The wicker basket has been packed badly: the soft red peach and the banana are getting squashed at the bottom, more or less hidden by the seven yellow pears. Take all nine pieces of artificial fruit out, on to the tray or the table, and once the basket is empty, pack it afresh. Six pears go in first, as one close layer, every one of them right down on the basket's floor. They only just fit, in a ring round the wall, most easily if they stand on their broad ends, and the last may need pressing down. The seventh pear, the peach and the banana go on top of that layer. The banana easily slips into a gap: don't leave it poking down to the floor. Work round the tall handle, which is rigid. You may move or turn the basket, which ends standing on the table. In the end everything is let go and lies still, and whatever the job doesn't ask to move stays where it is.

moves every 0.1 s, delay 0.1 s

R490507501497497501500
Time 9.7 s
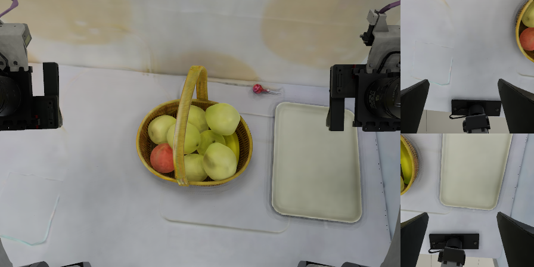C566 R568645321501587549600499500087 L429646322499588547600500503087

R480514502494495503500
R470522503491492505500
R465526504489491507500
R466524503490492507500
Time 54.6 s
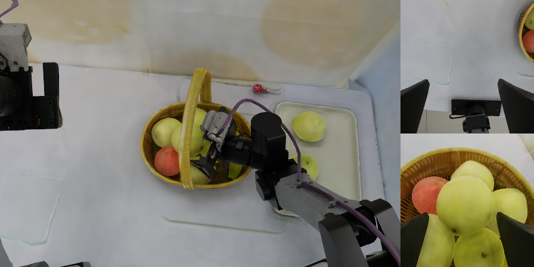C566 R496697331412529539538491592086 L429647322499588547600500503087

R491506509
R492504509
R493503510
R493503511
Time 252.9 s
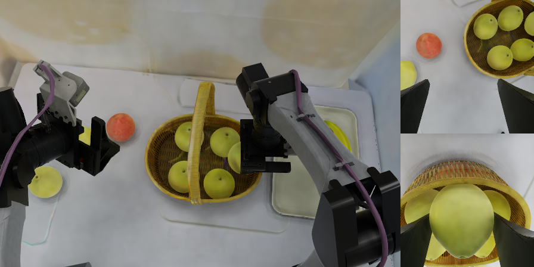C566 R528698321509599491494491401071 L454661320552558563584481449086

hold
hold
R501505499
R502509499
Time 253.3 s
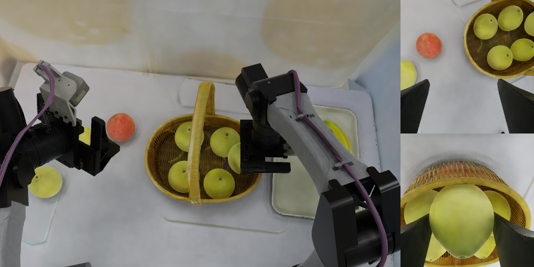C566 R528699321510599491493492401071 L454661320552558563584481449086

R503508498
R503507497
R503507498
R504508498
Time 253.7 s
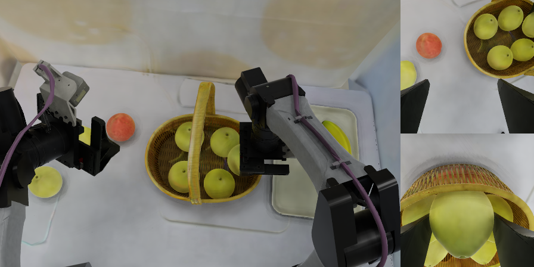C566 R528702321509599491494492401071 L454661320552558563584481449086

R504508498
R504508498
R504506499
R503504499
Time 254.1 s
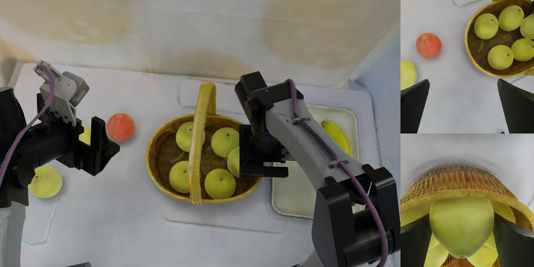C566 R528704321509599491494492401071 L454661320552558563584481449086

R503502499
R503501499
R503501499
R503501499
R503501499
R503500500
R503500500
R503500500
R502500500
R502500499
R502500499
R503500500
R502500499
R502500499
R502500499
R503500499
R503500500
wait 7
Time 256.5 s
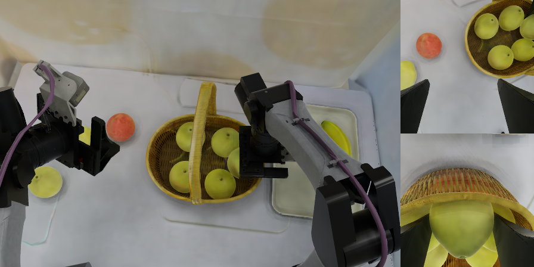C566 R528705320510599491494492401071 L454661320552558563584481449086

R501503500
R500507500
R500511499
R500515499
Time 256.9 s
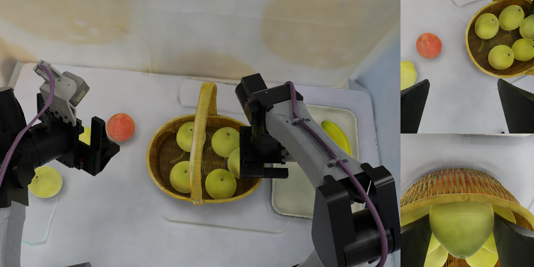C566 R528707321509599492494492400071 L454661320552558563584481449086

R500517498
R500517497
R500516497
R500517496
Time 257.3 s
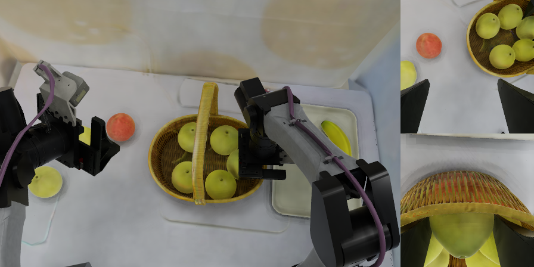C566 R528710321509599493495493400071 L454661320552558563584481449086

R500516495
R501515494497500499490
R501514493496501499490
R501514493496501499490
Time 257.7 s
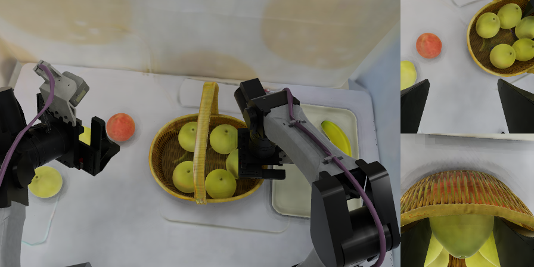C566 R528710322508599494495494400071 L454661320552558563584481449086

R501514493496501499490
R501515493496501499490
R501515493496501499490
R501515493496501499490
R501515493496501499490
R501515493496501499490
R500500500500500500490
hold
R500500500
R499499500
R499498500
R499498500
R499498501
R499498501
R499498501
R499498501
R499498501
R499498501
R499498501
R499498501
R499498501501500500514
R499498501501500500510
R499498501501500500507
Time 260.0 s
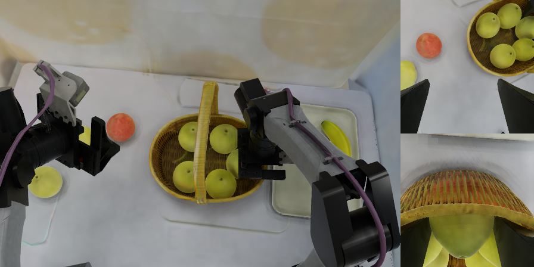C566 R528710322508599494496495400081 L454661320552558563584481449086

R499498501
R499498500
R499498501
R498488501
R497478502501498500500
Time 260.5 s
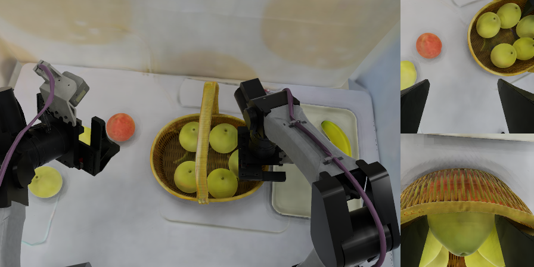C566 R528710321509599494496494400081 L454661320552558563584481449086

R498466505505494500500 L497502500498496500500
R497456512510489500500 L495503500496493500500
R498452512514483500500 L490506500492487499500
R500451512517479500500 L487508500490482498500
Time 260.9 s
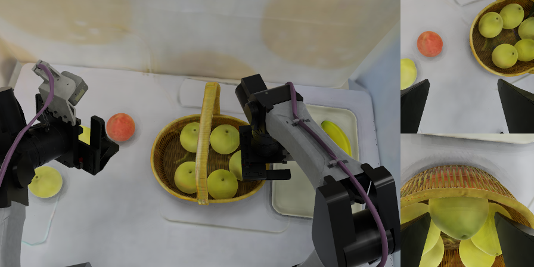C566 R530703321512599495503495400081 L453662320549560564586479454086

R502456510516476499500 L485510500487479498500
R504461507515474498500 L483512499486477498500
R505465506515474498500 L481513498485476497500
R506466505515473498500 L481512497485475497500
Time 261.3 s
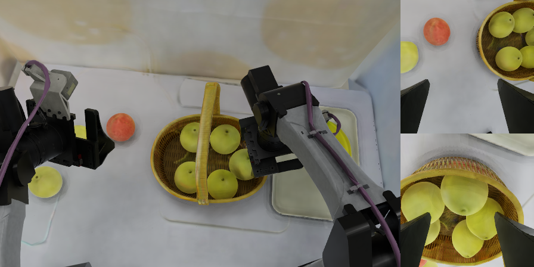C566 R532694322512599510526507404081 L449665320537567564593473475086

R506468504516473497500 L480512497485475497500
R509473502514474496500 L479512497485475497500
R510477499513474496504 L478513497485475497500
R511479498512474496500 L479514496486476497500
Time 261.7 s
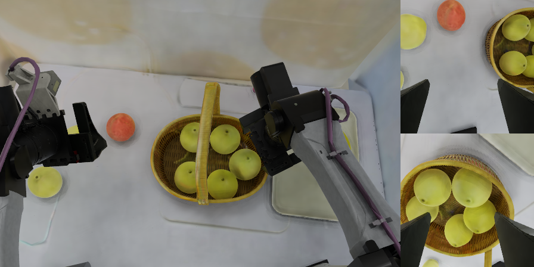C566 R535685324509595530552521417083 L443669319523577560594467505086

R511479496512474495500 L479513496486476498500
R509478496512473496500 L479513495486476498500
R508479496512473496500 L478513495486476498500
R507480495512472497500 L477514495486476498500
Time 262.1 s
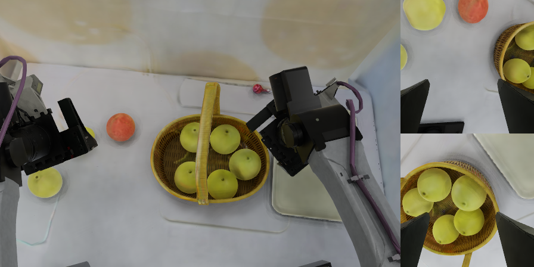C566 R539680324507591542568526432084 L437673318514584553590467528086

R506481494511472497500 L477513495486476498500
R505481494511471497500 L478513494486476498500
R503481495512471497500 L478513494486476498500
R502481495512470498500 L478512494486476498500
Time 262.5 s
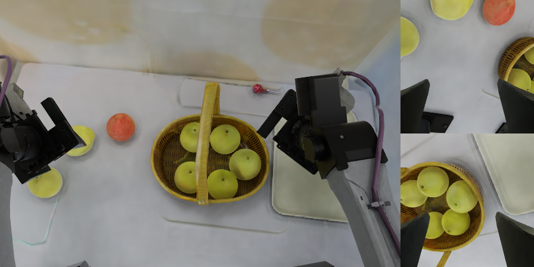C566 R545675323499585553585529456084 L430678316506591541578470556086

R502482494513470498500 L477512495486476499500
R502482495513469498500 L477511495486476499500
R500483494513469498500 L477511494486476500500
R499482495514468499500 L477510494486476500500
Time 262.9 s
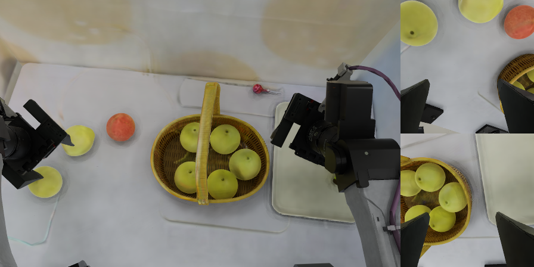C566 R550671322489579561594528479084 L424681315500596528561478576086

R498482495515468499500 L477510494486476500500
R497481496516468499500 L477510495486476500500
R496481496516467499500 L478511495486477500500
R495481496517467499500 L479511495486478500500
